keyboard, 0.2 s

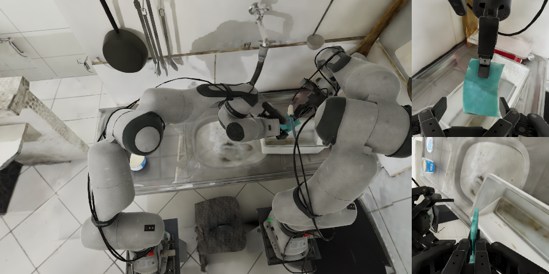R 380 908 563, -60 74 -32, 65 68 35, 7. L 316 912 541, 66 60 44, 58 -4 -82, 87. Camera 1135, -2 88 47, 100 2 0

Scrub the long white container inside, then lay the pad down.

R> d15 f5 w1 i2 e4 l5 x6 L> a18 f5 s2 k2 q7 j2 x37
